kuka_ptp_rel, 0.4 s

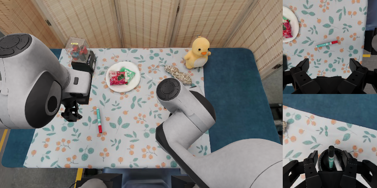R joints -1 -17 27 -157 -21 136 71, 360 -156 164, 10 -37 -93, -97 -24 -1, 52. L joints 1 -41 1 -153 -1 113 46, 332 257 309, 1 -2 -100, -100 -2 -1, 85. Camera 141 24 861, 40 2 -92, 3 -100 -1

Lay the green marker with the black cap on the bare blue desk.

R: PTP_REL {A1 -1.80, A2 2.66, A3 0.49, A4 -0.44, A5 -3.38, A6 2.34, A7 2.75}
R: GRIP(37.8)
